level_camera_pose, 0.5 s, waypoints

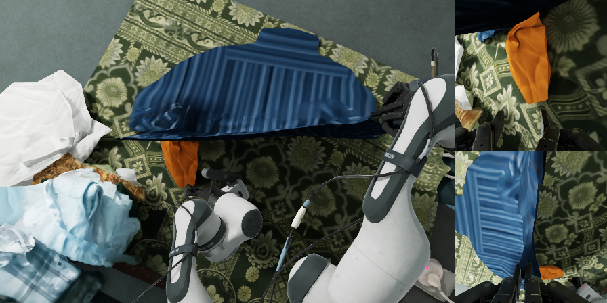R 315 844 216, -37 92 9, -5 8 -100, 9. L -165 1173 62, -52 81 29, 82 56 -11, 50. Camera 1313, -5 99 16, 100 5 0
R579711304463592509495508400009 L459793265448581529582556489050

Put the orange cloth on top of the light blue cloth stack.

R579711304463592509495508400000 L462808274444578527578561486050
